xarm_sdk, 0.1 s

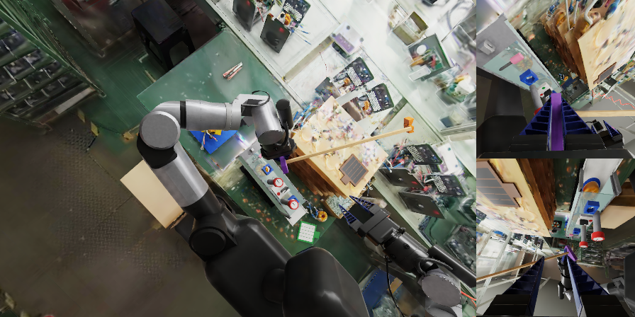R 363 -88 444, 17 69 -70, -98 7 -17, 48. L 331 164 358, 18 -53 -83, 79 -42 44, 18. Camera 75 312 1058, 18 -4 -98, 71 -68 16
right.set_servo_cartesian([363.4, -88.2, 443.8, -166.2, 43.6, -84.4])
right.set_gripper_position(395)
left.set_servo_cartesian([330.5, 163.6, 357.7, 151.7, 20.1, 51.6])
left.set_gripper_position(147)

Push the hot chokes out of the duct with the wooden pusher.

right.set_servo_cartesian([363.4, -88.2, 444.0, -166.2, 43.6, -84.4])
right.set_gripper_position(384)
left.set_servo_cartesian([350.4, 133.3, 364.4, 154.8, 21.5, 57.6])
left.set_gripper_position(0)
